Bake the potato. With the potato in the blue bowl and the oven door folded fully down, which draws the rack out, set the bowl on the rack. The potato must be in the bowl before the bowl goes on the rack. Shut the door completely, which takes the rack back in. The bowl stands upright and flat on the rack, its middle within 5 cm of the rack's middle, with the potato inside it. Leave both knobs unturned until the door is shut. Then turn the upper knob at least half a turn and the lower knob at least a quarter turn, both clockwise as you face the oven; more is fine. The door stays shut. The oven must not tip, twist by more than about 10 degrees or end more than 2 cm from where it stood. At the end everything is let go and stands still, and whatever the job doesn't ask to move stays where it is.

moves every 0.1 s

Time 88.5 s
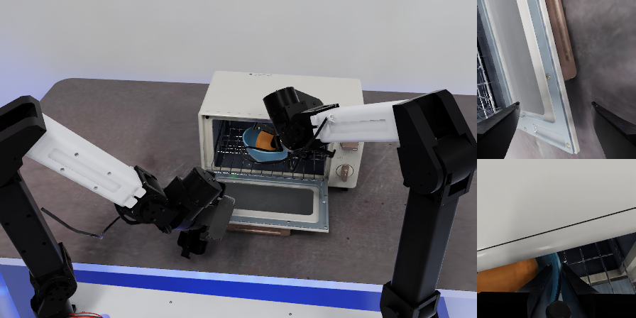C536 R529650472509562578592524470008 L487672437534565568469576443070

R502504499
R502503499
R502502499
R502502499
R502502499
R502501500
hold
R502501500
R501501500
R501501500
R501501500500500499518
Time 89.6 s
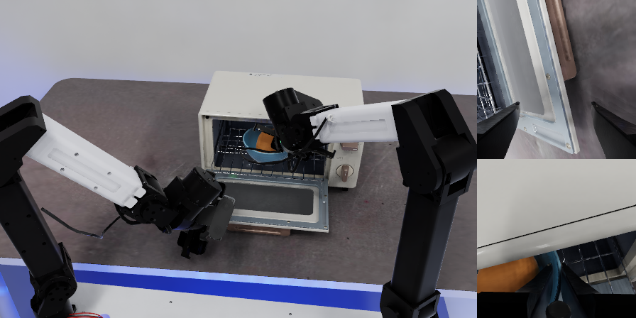C536 R529650472510562578592523470009 L487672437534565568469576443070

R502501499500500499518
R501501499500500499515
R501502500
hold
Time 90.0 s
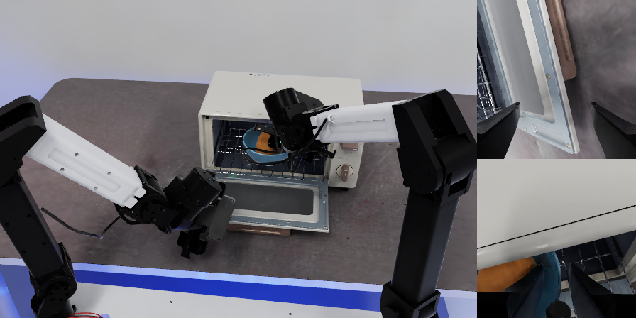C536 R529650472510562578592524470025 L487672437534565568469576443070

hold
hold
R501495496
R502488492
R503481483
